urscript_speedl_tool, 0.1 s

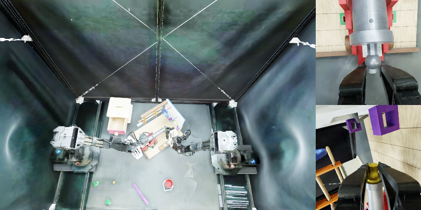R 82 1184 400, -38 45 81, 7 88 -46, 15. L -100 1201 268, 29 94 20, 58 0 -82, 13. Camera 1248, 2 90 44, 100 -2 0

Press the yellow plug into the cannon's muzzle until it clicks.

speedl(in_tool([-0.003, 0.013, 0.002, -0.02, -0.07, 0.13]), a=5) # right
rq_move(255) # right
speedl(in_tool([-0.004, 0.000, 0.003, 0.00, 0.00, 0.00]), a=5) # left
rq_move(255) # left
